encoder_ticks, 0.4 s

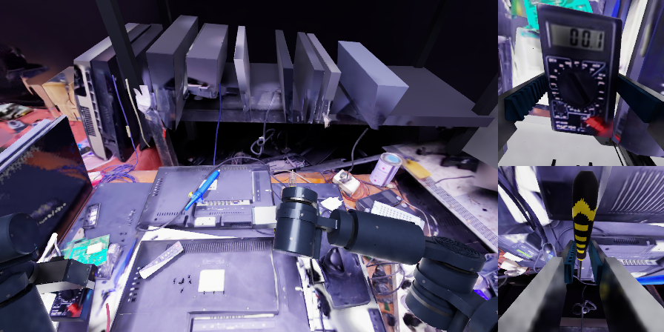R joints 152 -102 12 73 35 -92 75, 546 -79 110, 41 3 -91, -5 100 0, 16. L joints 59 112 -95 -118 34 132 13, 374 444 100, 20 3 -98, 14 -99 0, 73. Torso joints 567. Base. Camera 151 -1 719, 73 1 -68, 0 -100 -1
3783,882,2184,2880,2449,1002,2905,16,2715,3327,972,706,2429,3552,2196,73,567,0,0,2048

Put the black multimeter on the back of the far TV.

3783,882,2184,2880,2449,1002,2905,2,2715,3326,972,706,2429,3552,2195,63,567,5,0,2048
